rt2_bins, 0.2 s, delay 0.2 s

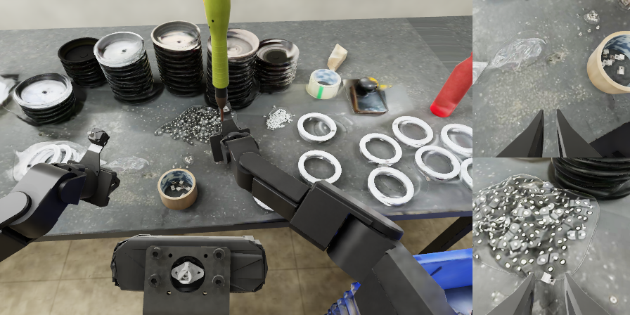R 604 17 24, 75 27 -61, 33 -94 0, 28. L 409 247 94, 58 -20 -79, -33 -94 0, 12. Camera 22 -28 665, 63 1 -78, 3 -100 0

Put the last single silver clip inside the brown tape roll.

0 129 128 127 128 128 128 179 128 128 128 128 128 128 223
